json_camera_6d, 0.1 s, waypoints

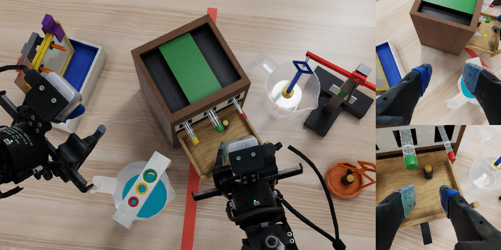R 74 30 739, -17 -66 73, 97 -25 -1, 26. L -130 -6 616, 53 -30 79, 70 68 -21, 35. Camera 818, 0 -29 -96
{"right": {"position": [0.074, 0.030, 0.739], "rotation": [-0.188, -0.703, -0.685, 0.967, -0.253, -0.006], "gripper": 0.026}, "left": {"position": [-0.130, -0.006, 0.616], "rotation": [0.477, -0.669, -0.571, 0.701, 0.681, -0.212], "gripper": 0.035}}

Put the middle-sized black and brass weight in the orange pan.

{"right": {"position": [0.073, 0.023, 0.748], "rotation": [-0.184, -0.705, -0.685, 0.968, -0.251, -0.001], "gripper": 0.024}, "left": {"position": [-0.130, -0.007, 0.615], "rotation": [0.477, -0.670, -0.570, 0.705, 0.678, -0.208], "gripper": 0.035}}
